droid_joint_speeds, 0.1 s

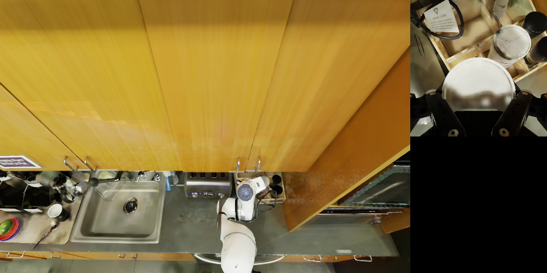R joints -9 7 -10 -127 -11 163 17, 624 -224 371, 45 -23 -87, -47 -88 0, 77. Camera 148 3 1553, 58 2 -82, -2 -100 -3

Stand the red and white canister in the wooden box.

[0.00, 0.03, 0.01, 0.04, 0.02, -0.01, -0.01, 0.59]
